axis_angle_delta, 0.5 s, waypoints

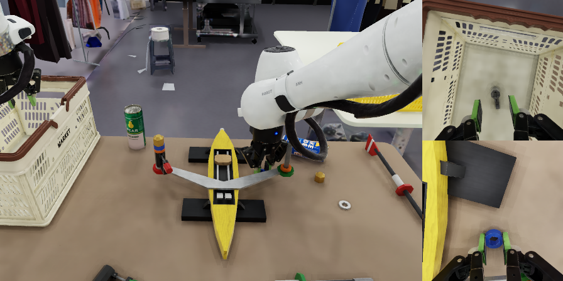R 601 -145 17, 0 1 -100, 34 -94 0, 27. L 642 489 198, 31 10 -95, 29 -96 -1, 43. Camera -93 -8 585, 83 1 -56, 2 -100 2

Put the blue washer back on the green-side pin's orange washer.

right position: -0.6 -1.1 14.2; rotation: -0.02 0.01 1.00 13.8; gripper: 0.0
left position: 0.0 0.0 0.0; gripper: 4.2
